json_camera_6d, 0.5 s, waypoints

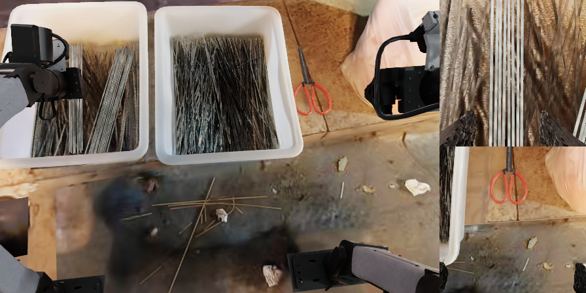R 298 -93 522, -11 -13 99, 99 -8 10, 94. L -362 -146 749, -12 -16 98, 99 -12 10, 48. Camera 743, 6 -34 -94
{"right": {"position": [0.298, -0.093, 0.522], "rotation": [-0.067, -0.988, -0.142, 0.992, -0.082, 0.096], "gripper": 0.094}, "left": {"position": [-0.362, -0.146, 0.749], "rotation": [-0.098, -0.981, -0.170, 0.988, -0.117, 0.102], "gripper": 0.048}}

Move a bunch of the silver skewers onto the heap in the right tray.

{"right": {"position": [0.298, -0.093, 0.522], "rotation": [-0.067, -0.988, -0.142, 0.992, -0.082, 0.096], "gripper": 0.094}, "left": {"position": [-0.365, -0.134, 0.780], "rotation": [-0.102, -0.981, -0.168, 0.987, -0.120, 0.106], "gripper": 0.048}}
